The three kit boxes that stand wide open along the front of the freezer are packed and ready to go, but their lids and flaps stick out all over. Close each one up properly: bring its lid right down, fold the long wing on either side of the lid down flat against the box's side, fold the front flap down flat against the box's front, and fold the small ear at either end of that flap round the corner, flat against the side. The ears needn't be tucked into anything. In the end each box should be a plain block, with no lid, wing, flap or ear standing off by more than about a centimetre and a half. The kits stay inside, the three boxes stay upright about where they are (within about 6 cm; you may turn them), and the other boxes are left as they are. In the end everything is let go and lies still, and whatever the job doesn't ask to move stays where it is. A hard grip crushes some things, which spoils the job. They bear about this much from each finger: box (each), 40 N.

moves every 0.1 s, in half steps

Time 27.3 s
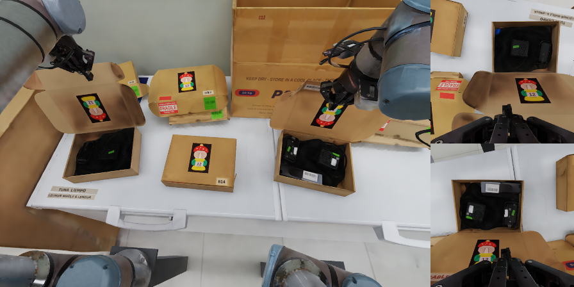C559 R580609345505597524403499525000 L391606381500599512401501488000

R557392627531502490500 L464396640516498505500
R550390645535502490500 L471394653518498503500
R536416614529500492500 L479420619514498503500
R523442581520500495500 L487446581510500503500
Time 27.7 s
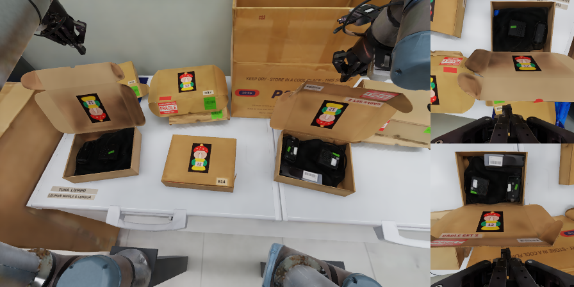C559 R586597360509593536403500525000 L387594397498598519401501488000

R511466547510500497500 L491470546
R505482524 L497486522
R501490512 L497494510
R500494506 L498498504
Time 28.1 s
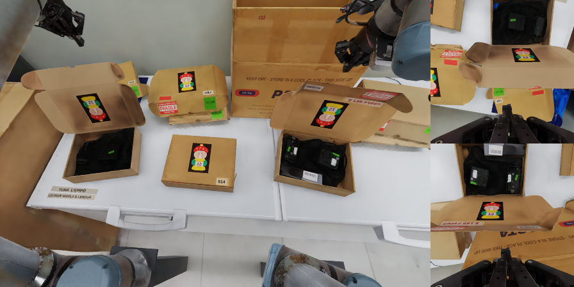C559 R587594365510592539403500525000 L387591401498598521401500488000

R500496502 L500498502
hold
hold
hold
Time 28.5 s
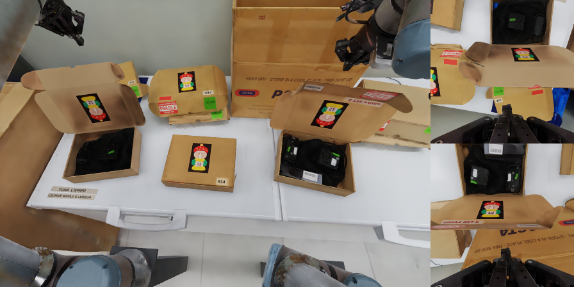C559 R587593365510592539403500525000 L387591401498598521401500488000

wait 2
R500512500 L502514500498500498500
R500520502498500502500 L502526502496500498500
R502530504496500502500 L502536502494500498500
R502536506494500504500 L502544504492500498500
R502540508492500504500 L502548506492498500500
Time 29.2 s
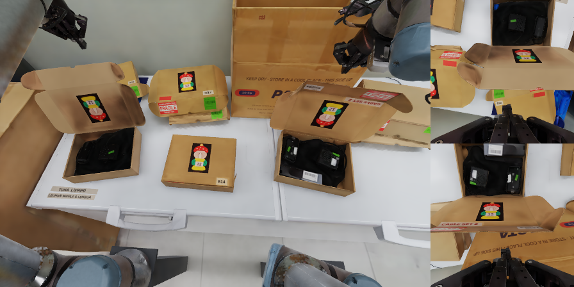C559 R587596365510592538403500525000 L387595401498598519401501488000

R502542508492500504500 L502550506490498499500
R502544508492500504500 L502550506490500499500
R502540508492500502500 L502546506492500500500
R502540508492500502500 L502546504492500500500
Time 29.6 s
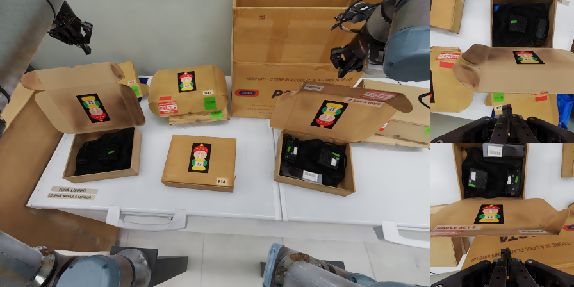C559 R587601366509593534403500525000 L387600402498599515401500487000

R502540508492500502500 L504548504492500498500
R502540508492500502500 L504548504492500498500
R502542508492500502500 L504550506492500498500
R502542508492500502500 L504550506492500498500
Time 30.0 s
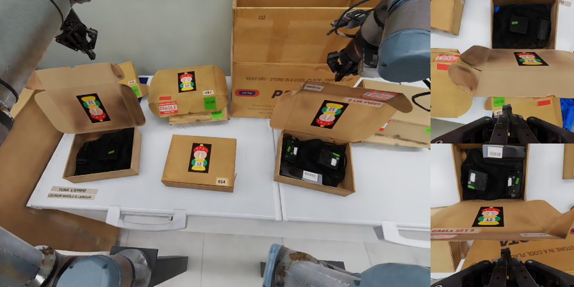C559 R587605367508595531403500525000 L388606403499599511401501488000

R502544508492500504500 L502550506492500500500
R501544510492500504500 L502550506492500500500
R502540508492500504500 L502546504492500500500
R500532498492500504500 L502532492494500500500
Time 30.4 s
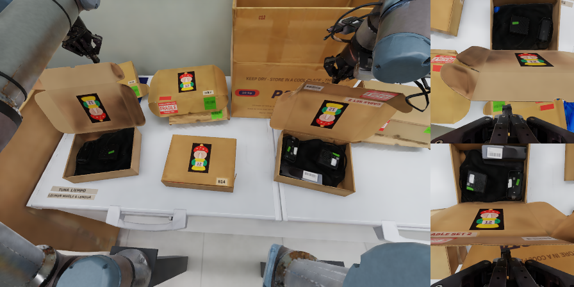C559 R588610368507596528403500525000 L388612403499600508401500488000

R497524486490500503500 L505516480
R493516476490500503500 L506504468
R492512469488500503500 L506492460
R492510465488500503500 L506484456
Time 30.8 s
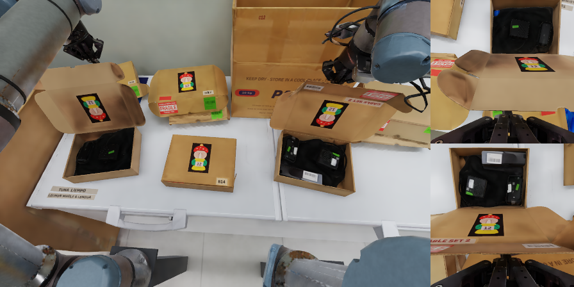C559 R587612366506597524403499525000 L388613400499600506401500488000

R490508461488500501500 L507484454498500498500
R490506461488500501500 L507484454
R492506467490500501500 L506486460
R490506467490500503500 L506488458
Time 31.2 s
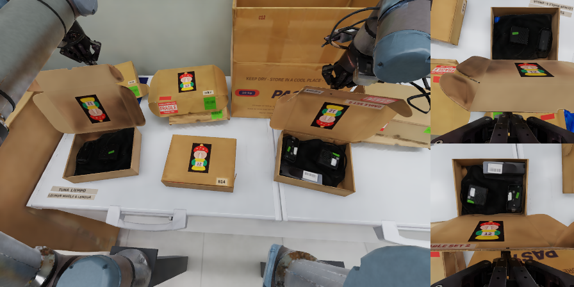C559 R586613361505598519403500526000 L389612395500600506401501488000

R490506467490500503500 L506488458
R488506467490500503500 L508490456
R486506465488500503500 L509490452
R486506463488500503500 L509490452
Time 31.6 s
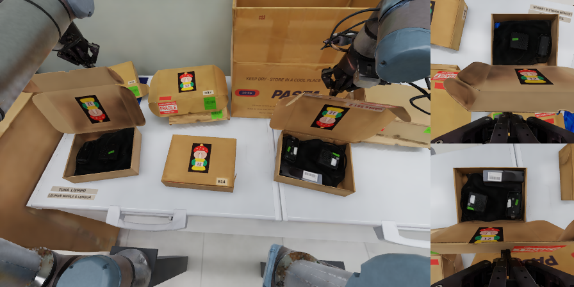C559 R585614358503599515403500526000 L390611389500600505401501488000

R484506463488500503500 L509490452
R484506463488500503500 L509490452
R488504469490500503500 L506492458
R488506469492500502500 L506492458
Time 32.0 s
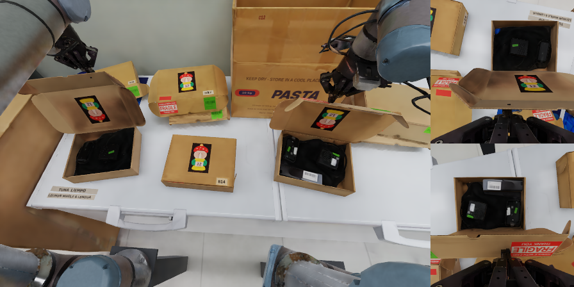C559 R583615353502600510403499526000 L391610384500600505401501488000

R488506469494500502500 L506494458
R486506467 L508494456
R484508465496500502500 L509496454
R484508465 L509496452
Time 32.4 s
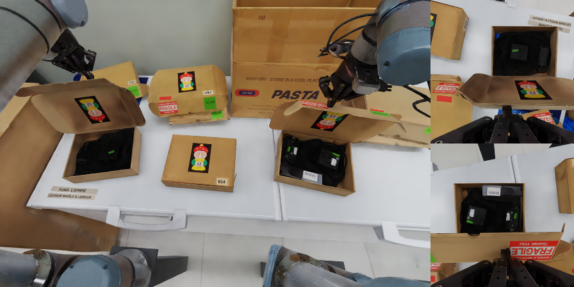C559 R581615349501600508403499526000 L391609379500600505401501488000

R484508465496500502500 L509496452
R484508463 L509496450
R486506469 L508496458
R486508469 L508498458
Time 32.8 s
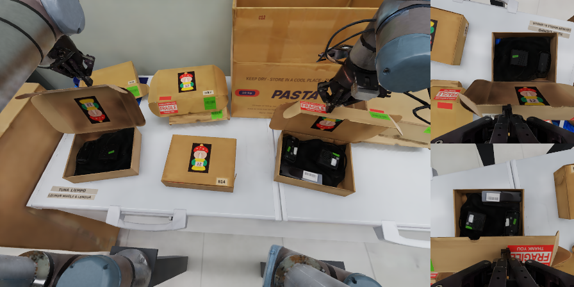C559 R579616345501600506403499526000 L392609373500600505401501488000

R486510469 L508500458
R486512467 L506504456
R484512467 L507504454
R484512467 L507506454
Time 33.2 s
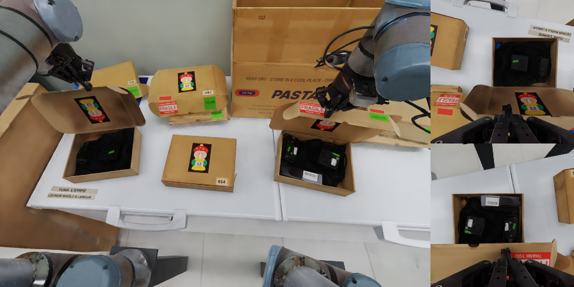C559 R578617341501600506403499526000 L393609368500600505401501488000

R484514467 L509506452
R484514467 L509506452
R488512471 L508504460
R488514471 L506508460
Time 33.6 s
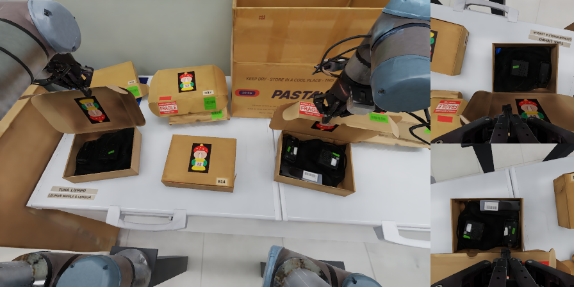C559 R576619338501600506403499526000 L394610362500600505401501488000

R488514471 L506510460
R486516471 L506514458
R486518469 L508516456
R484518469 L508516456
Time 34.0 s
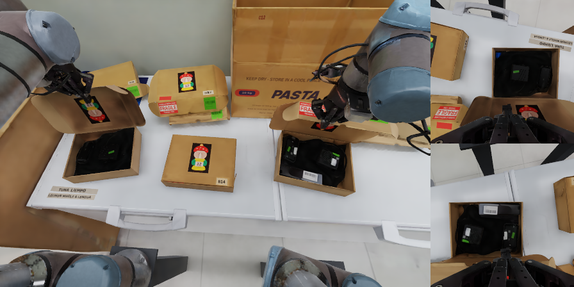C559 R574620334501600506403499526000 L395612357500600505401501488000

R484520469 L508516456
R484520469 L508516456
R488516473 L506514462
R488518473 L506516462
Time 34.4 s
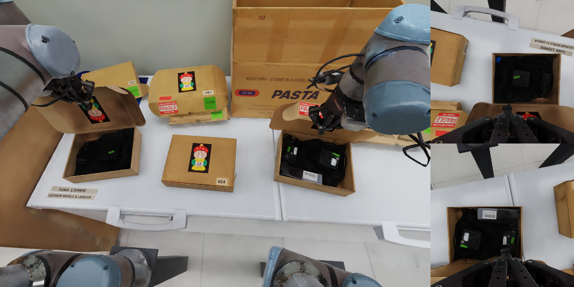C559 R572623330501600506403499526000 L396614352500600505401501488000

R488520473 L506520462
R488522473 L506522462
R488524473 L506524460
R488524473 L506524460
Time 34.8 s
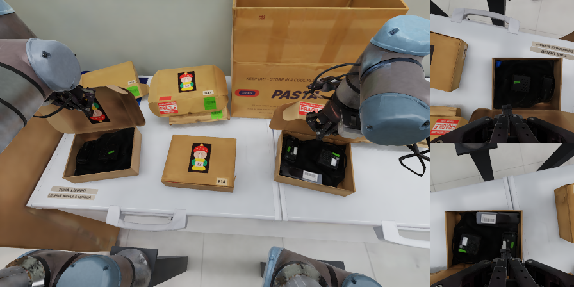C559 R571625327501600506403499526000 L397616347500600505401501488000

R486524471 L506526460
R486524471 L508526460
R487520475 L506522466
R489522477 L506522466
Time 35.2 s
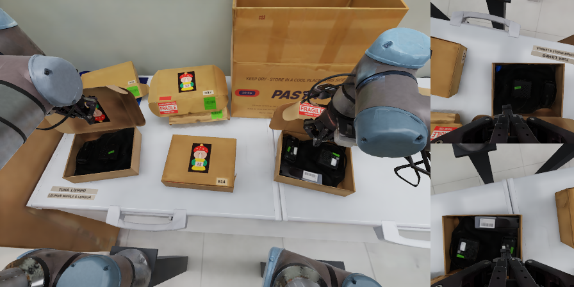C559 R569628324501600506403499526000 L397620343500600505401501488000

R489524477 L506524466
R489526477 L506526464
R487528477 L508528464
R487528475 L508528462
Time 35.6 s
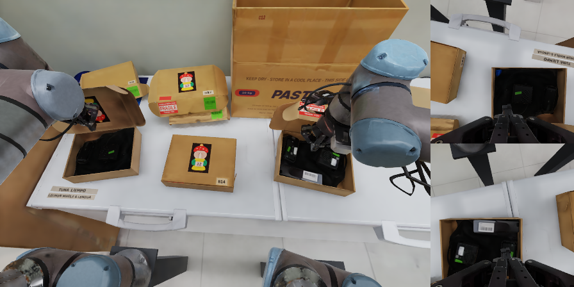C559 R568631321501600506403499526000 L398623338500600505401501488000

R487530475 L508530462
R487530475 L506530462
R489526479 L506524468
R489526481 L506526470
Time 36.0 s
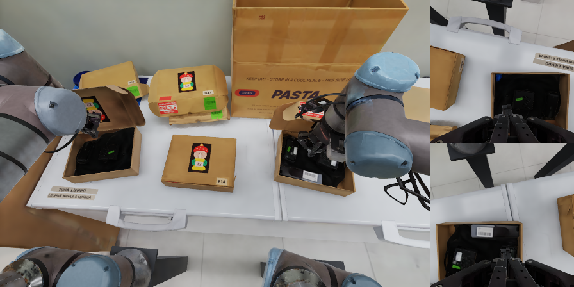C559 R567634318501600506403499526000 L399626334500600505401501488000

R489526481 L506528470
R489528481 L506532470
R487530479 L506534470
R487532479 L506536470
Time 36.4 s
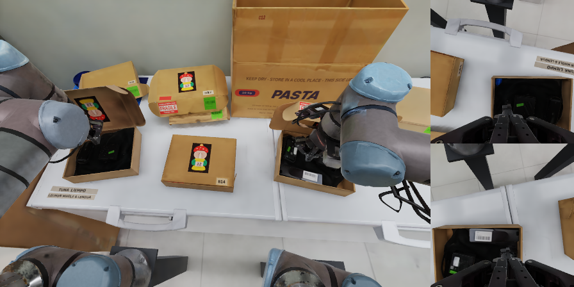C559 R565637316501600506403499526000 L400630330500600505401501488000

R487532479 L506536470
R487532479 L506536468
R491528481 L505532474
R491528483 L505532474
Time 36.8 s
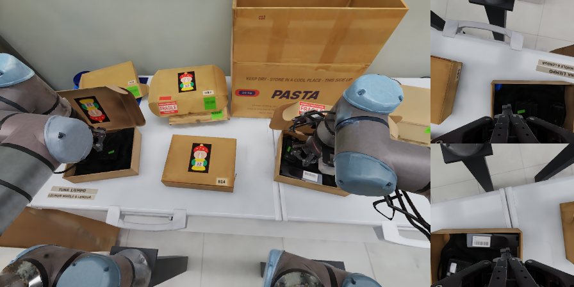C559 R564641313501600506403499526000 L400634327500600505401501488000

R491530483 L505534476
R489532483 L505536476
R489534483 L505538474
R489534483 L505540474
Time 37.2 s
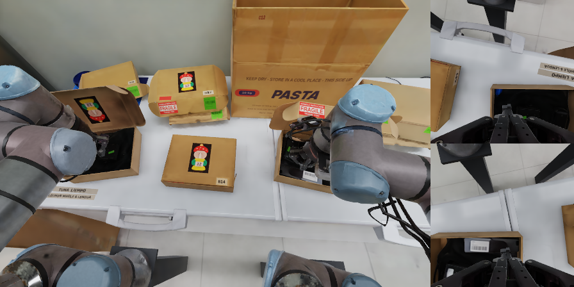C559 R563644311501600506403499526000 L401639324500600505401501488000

R489534483 L505540474
R489534483 L505542474
R491530485 L505534478
R491530485 L505536480
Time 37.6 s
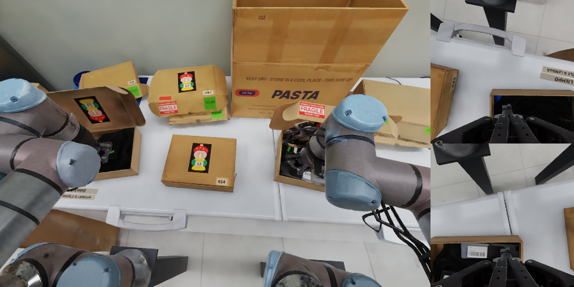C559 R561648309501600506403499526000 L402643320500600505401501488000

R491532487 L505538482
R491534487 L505540482
R491536487 L505542484
R491536487 L505544482
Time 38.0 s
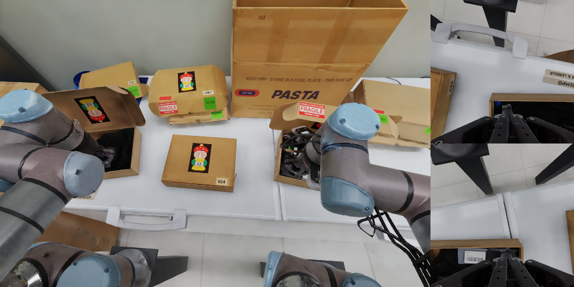C559 R560652308501600506403499526000 L402648318500600505401501488000

R491538487 L505544482
R491538487 L505546482
R493534490 L503538486
R492534492 L503540488
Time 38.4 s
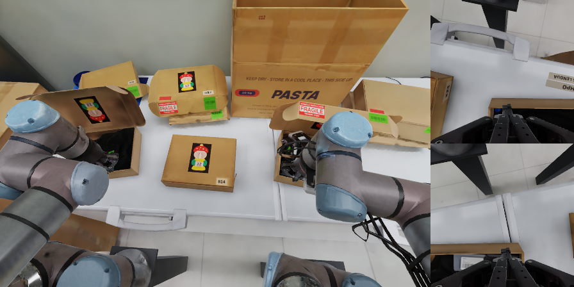C559 R559656307501600506403499526000 L403653316500600505401501488000

R494534492 L503540490
R494536494 L503544490
R494538494 L503546490
R494540494 L502548492
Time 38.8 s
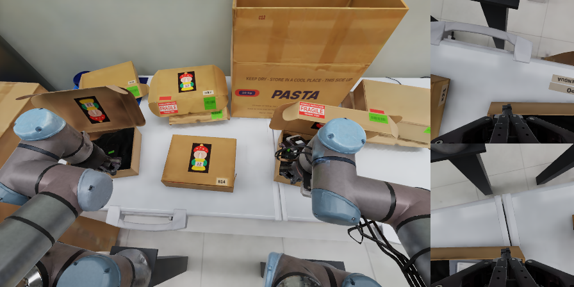C559 R558660306501600506403499526000 L403659315500600505401501488000

R494540492 L502548492
R496540492 L502548492
R496534494 L502542492
R496538494 L502538494
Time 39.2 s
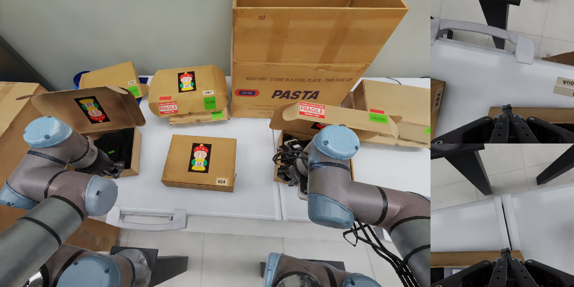C559 R558665305501600506403499526000 L403664314500600505401501488000

R498540496 L502536494
R498544496 L500534496
R498548496 L500534496
R498548494 L500534496
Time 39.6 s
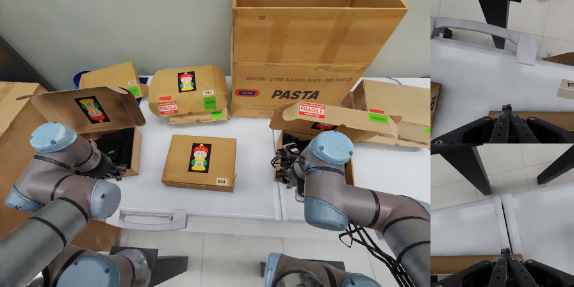C559 R558670304501600506403499526000 L403668313500600505401501488000

R498544496 L500530498
R487488509496500500500 L513488511496500500500
R477434525 L527448526
R476426527 L527442526
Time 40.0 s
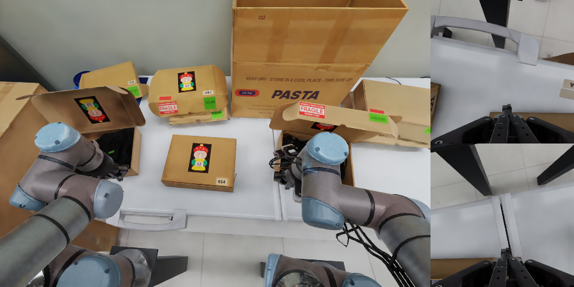C559 R556670305501600505403499526000 L405668314500600504401501488000

R483436523 L523450521
R489458513 L515468513
R494478508 L508482506
R498488504 L504492504
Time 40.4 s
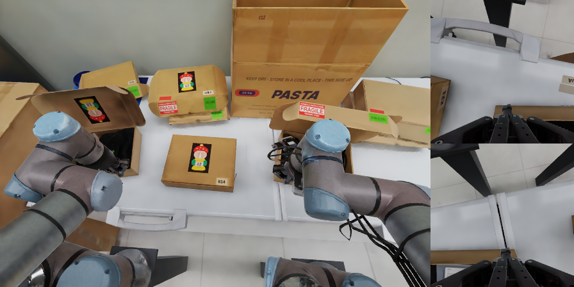C559 R555664307501600504403500526000 L407664316500600503401501488000

R498494502 L502496502
hold
hold
hold
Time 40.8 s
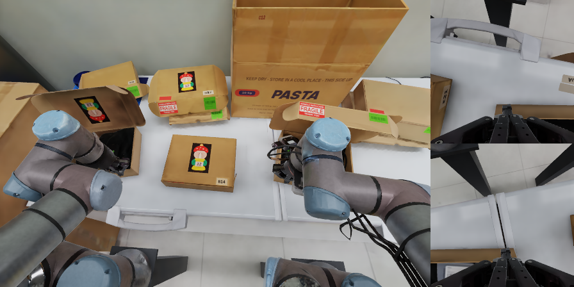C559 R555663307501600504403500526000 L407663316500600504401501488000

hold
hold
hold
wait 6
R509466515 L492458528
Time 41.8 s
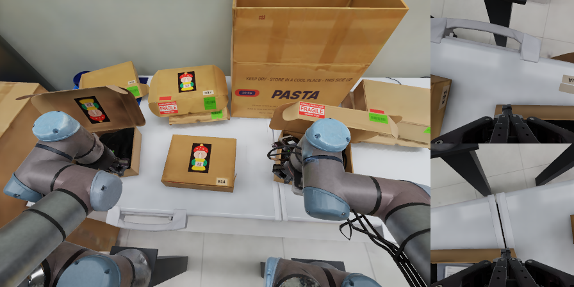C559 R555664307501600504403500526000 L407663316500600504401501488000

R516432529502500500500 L483418555504500502500
R526398544506498498500 L475380583506500502500
R531376552508498498500 L470356598508500502500
R524400541506498498500 L475384581506500502500
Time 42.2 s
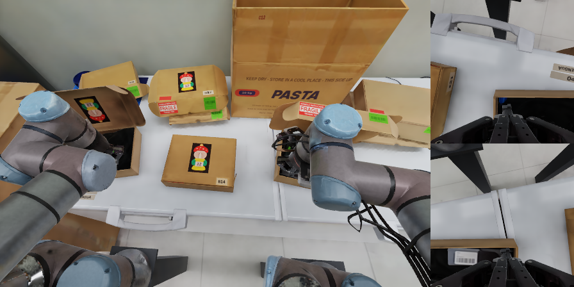C559 R557654312501600506403500525000 L404651325500600506401500488000

R526394544506498498500 L473376583508500500500
R526388544508500498500 L473372587508500500500
R529376550508500498500 L470358596508500500500
R524400539506500498500 L475386579506500502500
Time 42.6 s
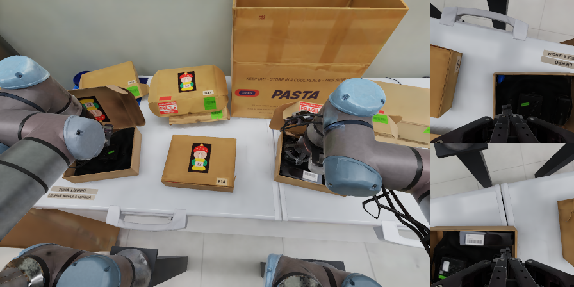C559 R560641317502600508403500525000 L401636335499600509401500488000

R526394542508500498500 L475378583506500502500
R526390544508498498500 L473372587508500502500
R529378550508498498500 L470358596508500502500
R522400539506498498500 L475386579506500500500
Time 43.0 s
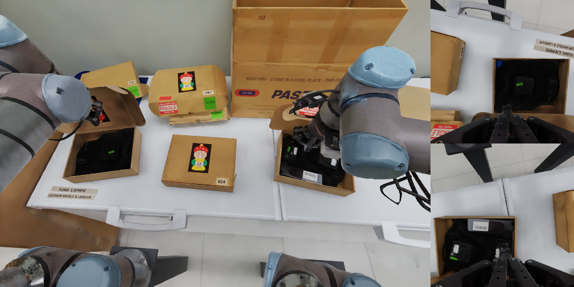C559 R564628322503599511403500524000 L398621346498599512401500488000

R528406564 L475396591
R533412586 L474406603
R540408610 L473406621
R545406629 L470404635
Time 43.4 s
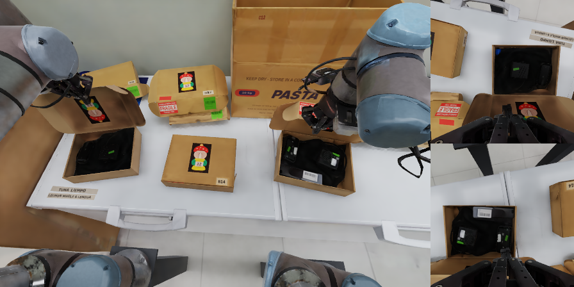C559 R567617331503599513403500524000 L395609358498599513401500488000

R548402639 L468402642
R550402643 L468402646
R538424610 L476426613
R526448576 L484450577
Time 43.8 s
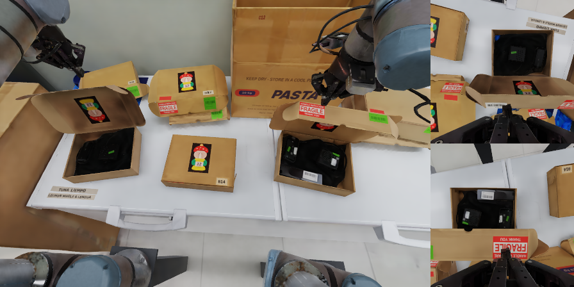C559 R573606347503599513403500524000 L392598374499599513401500488000

R514470543 L492472544
R507484522 L495486522
R503492510 L498494508
R500496504
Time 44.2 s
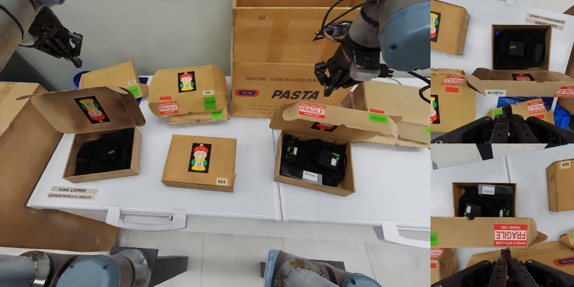C559 R574603351503599513403500524000 L390595379499599513401500488000

L502504492
L503506490
R498502496 L503506490
R498502496 L502502492
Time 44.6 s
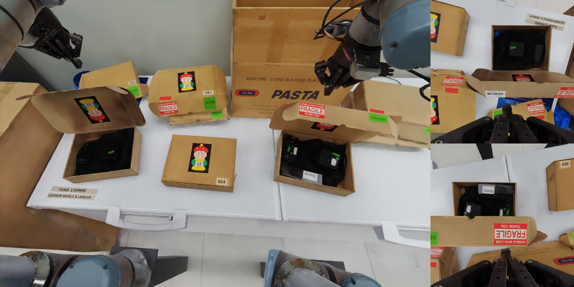C559 R574603351503599513403500524000 L390595378499599513401500488000

R498502496 L502500496
hold
hold
hold
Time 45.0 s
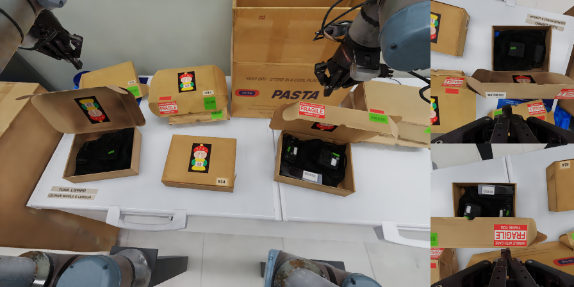C559 R574603351503599513403500524000 L391595378499599513401500488000

hold
hold
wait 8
R502506506 L500512506
R503514510 L499522510
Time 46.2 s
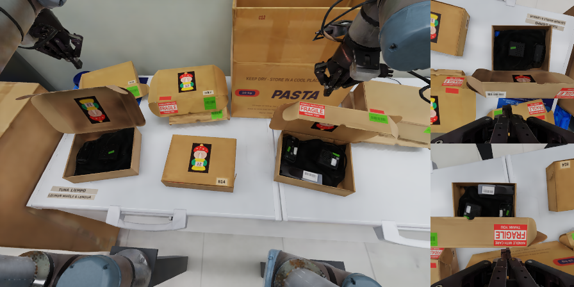C559 R574604351503599513403500524000 L391595378499599513401500488000

R505518514 L499532516
R505522518 L499538520
R505526518498500500500 L497542522498500500500
R505526518 L497540520
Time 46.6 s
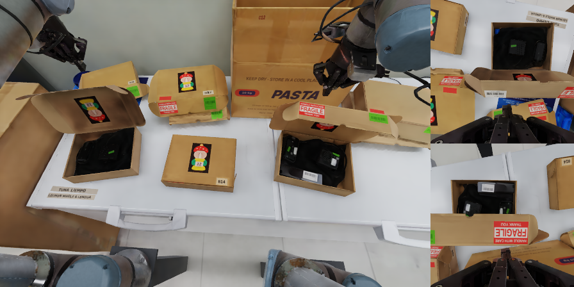C559 R575606353503599513403500524000 L390600380499599512401500488000

R505526518 L497540522
R505526518496502502500 L499542522
R505526518 L499542522498502500500
R505526518 L499544524
